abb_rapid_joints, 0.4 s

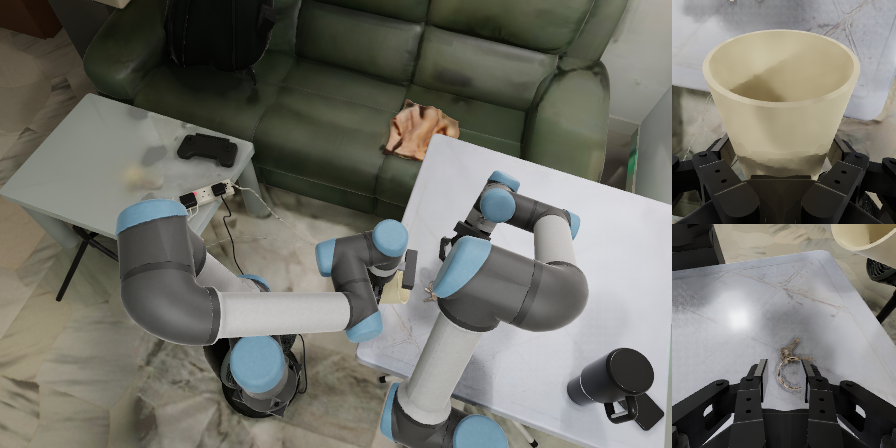R joints -184 -63 100 -82 -82 -172, 419 -111 352, -68 19 -70, 26 97 0, 29. L joints -236 -103 136 -120 -89 24, 295 67 404, -1 6 -100, -99 -17 0, 79. Camera -197 -6 1645, 45 16 -88, 34 -94 0
T_ROB_R: MoveAbsJ [-184.0,-62.7,99.6,-82.3,-82.2,-172.3], vmax, fine, tool0;
T_ROB_R: g_MoveTo 29.4;
T_ROB_L: MoveAbsJ [-235.7,-103.5,136.3,-120.0,-88.7,24.5], vmax, fine, tool0;
T_ROB_L: g_MoveTo 79.4;

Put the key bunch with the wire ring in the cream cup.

T_ROB_R: MoveAbsJ [-183.2,-61.6,98.8,-82.6,-83.0,-173.1], vmax, fine, tool0;
T_ROB_L: g_MoveTo 48.6;
